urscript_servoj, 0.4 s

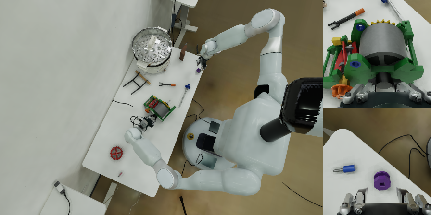R joints 65 26 -149 93 -105 25 20, 344 -489 56, 4 4 -100, -61 79 1, 54. L joints -1 -67 56 -44 -27 -17 69, 527 15 51, -22 -67 -71, -93 37 -7, 28. Camera 390 213 1336, 9 -21 -97, -93 -37 0
servoj([1.1385, 0.4483, -2.6030, 1.6294, -1.8361, 0.4342, 0.3498]) # right
rq_move(102) # right
servoj([-0.0109, -1.1738, 0.9734, -0.7712, -0.4796, -0.2925, 1.2060]) # left
rq_move(176) # left

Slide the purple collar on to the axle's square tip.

servoj([1.0201, 0.4526, -2.5287, 1.5858, -1.8933, 0.3923, 0.3644]) # right
rq_move(101) # right
rq_move(255) # left
